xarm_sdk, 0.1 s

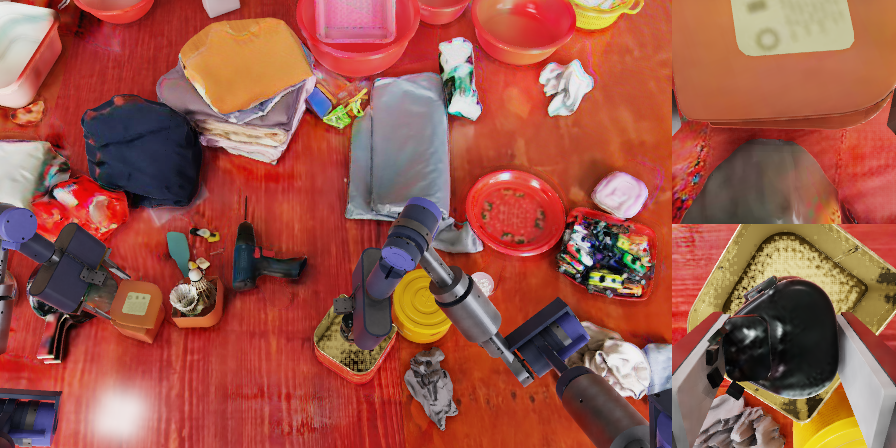R 349 -59 178, -1 21 -98, 100 -2 -1, 41. L 456 450 89, -12 -41 -91, -96 29 0, 88. Camera -20 -24 1284, 47 0 -88, -3 -100 -1
right.set_servo_cartesian([349.4, -58.7, 177.6, -179.2, -11.9, 88.9])
right.set_gripper_position(387)
left.set_servo_cartesian([456.0, 449.9, 88.7, -179.9, -25.1, -107.1])
left.set_gripper_position(836)

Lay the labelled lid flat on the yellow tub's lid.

right.set_servo_cartesian([349.3, -58.7, 177.6, -179.2, -11.9, 88.9])
right.set_gripper_position(191)
left.set_servo_cartesian([455.8, 450.0, 92.3, -179.9, -25.1, -107.1])
left.set_gripper_position(801)
